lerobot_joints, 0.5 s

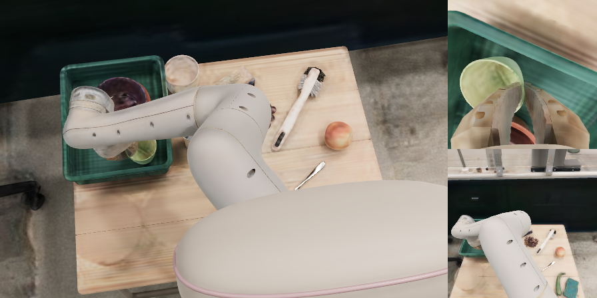R joints 35 57 34 65 -39 75 -124, 627 237 57, 5 -15 -99, -31 94 -16, 5. Camera 54 110 1362, 38 -8 -92, -20 -98 0
{"j1.pos": 34.9, "j2.pos": 57.2, "j3.pos": 34.0, "j4.pos": 65.3, "j5.pos": -38.9, "j6.pos": 75.1, "j7.pos": -124.5, "grip.pos": 4}

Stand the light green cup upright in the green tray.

{"j1.pos": 34.9, "j2.pos": 57.4, "j3.pos": 33.9, "j4.pos": 65.3, "j5.pos": -39.1, "j6.pos": 75.0, "j7.pos": -124.4, "grip.pos": 24}
